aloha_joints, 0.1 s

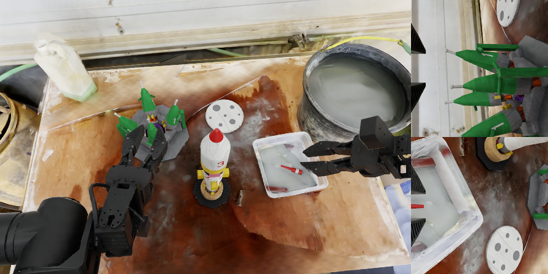R joints -56 -98 77 -121 -53 15 38, 387 -289 110, 27 59 -76, 91 -41 1, 28. L joints -81 60 -105 -146 -96 2 -78, 439 101 212, 92 -19 -33, 20 98 2, 33. Camera 155 -5 761, 44 -3 -90, -7 -100 0
[-1.407, 1.050, -1.829, -2.554, -1.674, 0.037, -1.368, 0.31, -0.978, -1.714, 1.340, -2.115, -0.933, 0.268, 0.658, 0.26]

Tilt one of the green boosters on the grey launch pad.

[-1.370, 1.022, -1.838, -2.491, -1.735, 0.081, -1.380, 0.31, -0.978, -1.714, 1.340, -2.115, -0.933, 0.268, 0.658, 0.26]
